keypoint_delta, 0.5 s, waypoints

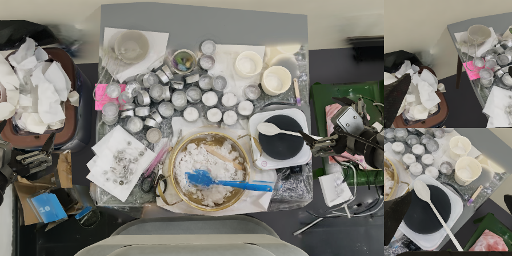R 263 1001 184, -44 75 50, 71 -4 70, 100. L -329 964 154, 22 60 77, 97 -4 -25, 100. Camera 1196, 0 99 15, 100 0 0

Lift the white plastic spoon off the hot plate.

R492537510550537409486540456
